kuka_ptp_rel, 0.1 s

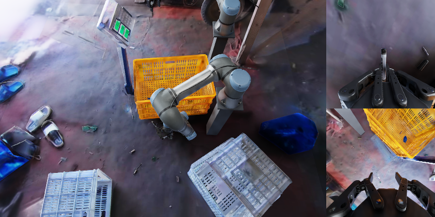R joints -79 -99 -108 -63 93 -133, 530 -331 717, -1 5 -100, 60 80 4, 72. L joints -57 -190 -102 22 90 4, 377 401 38, -1 0 -100, 48 -88 -1, 15. Camera 381 1008 1749, 3 -45 -89, -100 -7 0

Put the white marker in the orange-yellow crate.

R: GRIP(71.4)
L: PTP_REL {A1 -0.09, A2 2.91, A3 -3.04, A4 0.16, A5 0.16, A6 -0.93}
L: GRIP(0.3)
